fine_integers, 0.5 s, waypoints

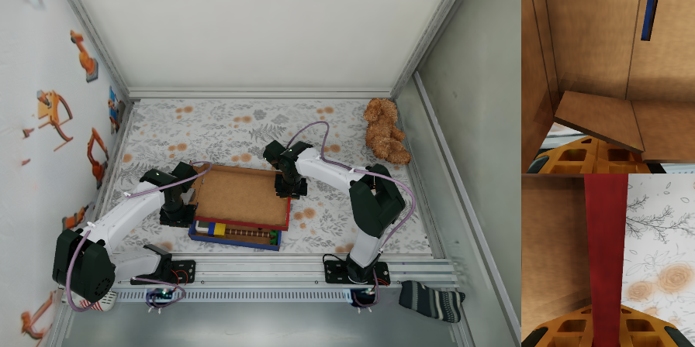R 235 -100 75, 0 -3 -100, -12 -99 3, 8. L 131 240 82, -9 -2 -100, -7 -100 3, 0. Camera -179 -1 946, 50 0 -87, 0 -100 0
23522,-9998,7548,31051,-1841,10,804,13102,23999,8204,31139,-1181,-1408,0

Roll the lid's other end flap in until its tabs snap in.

23445,-9493,7548,31293,-1899,-126,0,16985,23063,9002,31343,-1306,-9,37
